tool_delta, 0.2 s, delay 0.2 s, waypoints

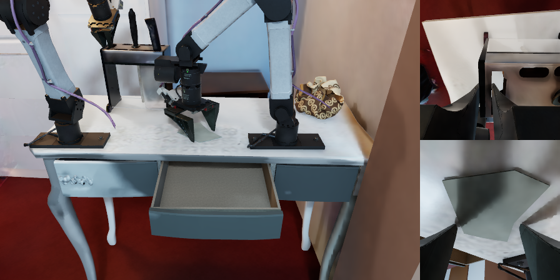R -26 476 853, 1 100 0, 67 0 74, 87. L -331 278 1066, 4 91 42, 99 1 -12, 15. Camera 489, 0 51 86, 100 0 0

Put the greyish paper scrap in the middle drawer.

R497501504499498501474 L501498496499500500511
